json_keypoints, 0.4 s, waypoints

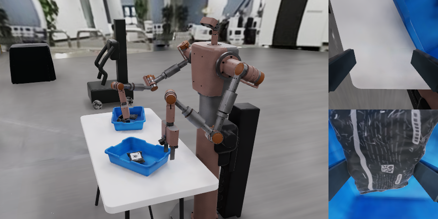R 502 -289 20, -15 7 -99, -23 -97 -4, 78. L 458 416 135, 3 0 -100, 1 -100 0, 78. Camera 943 1677 868, -32 -88 -34, -94 34 0
{"right": {"points": [520.2, -298.1, 137.9, 513.5, -241.7, 21.3, 491.2, -337.1, 17.7]}, "left": {"points": [455.0, 415.7, 255.3, 458.6, 367.0, 135.3, 457.9, 465.0, 135.5]}}

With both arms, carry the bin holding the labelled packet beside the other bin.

{"right": {"points": [526.1, -276.5, 216.3, 519.8, -220.4, 99.6, 497.4, -315.8, 96.1]}, "left": {"points": [454.8, 415.7, 255.3, 458.6, 367.4, 135.3, 457.9, 464.5, 135.5]}}
